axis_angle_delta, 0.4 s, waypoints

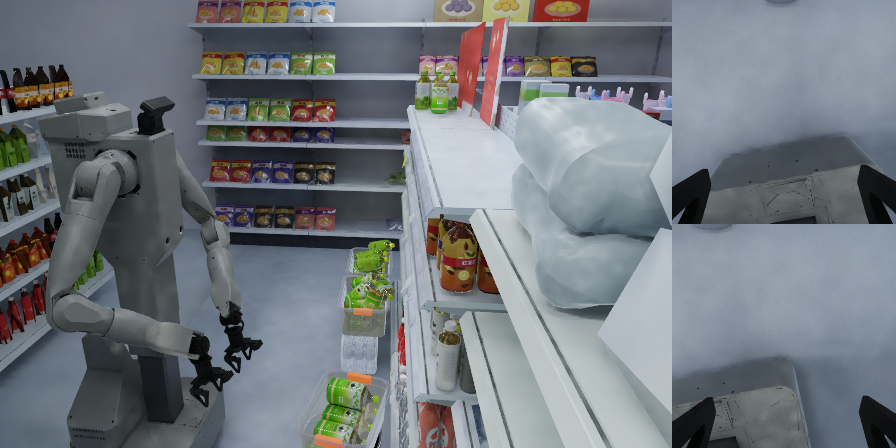R 338 -259 -830, 20 -4 -98, -22 -98 0, 89. L 383 -41 -841, 19 -5 -98, -20 -98 1, 89. Base. Camera 979 -1695 385, -12 93 -34, 99 13 0

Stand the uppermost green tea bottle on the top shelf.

left position: 0.0 0.0 0.0; rotation: -0.50 0.75 -0.44 0.1
base: 2.1 0.0 0.0
